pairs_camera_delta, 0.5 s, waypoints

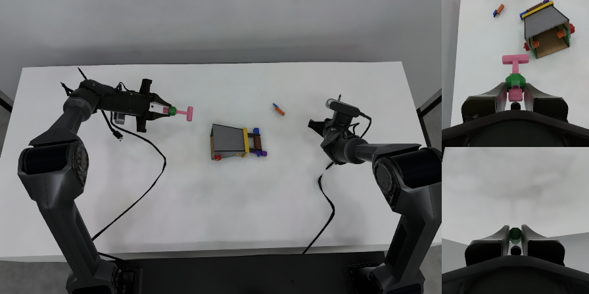R 341 -70 971, 25 -34 91, -93 -35 13, 14. L -161 -107 912, 69 7 72, -12 99 1, 22. Camera 954, -2 -38 -93

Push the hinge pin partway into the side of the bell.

R: position x=-77 y=+34 z=-31 rotation rx=+4.5 ry=-10.4 rz=-4.6 grip=-14 | L: position x=+4 y=+3 z=+1 rotation rx=-0.6 ry=+0.6 rz=-0.9 grip=-22
